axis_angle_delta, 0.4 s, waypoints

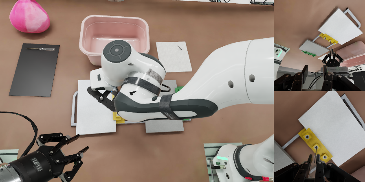R 274 -13 135, 2 -2 -100, 62 78 0, 10. L 65 97 318, 46 -58 -67, 78 62 0, 38. Camera 10 -9 859, 37 -11 -92, -4 -99 10

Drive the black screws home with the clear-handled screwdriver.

right position: -0.5 -0.3 -0.7; rotation: 0.01 0.02 -1.00 57.9; gripper: 0.0
left position: 0.0 0.0 0.0; gripper: 3.8
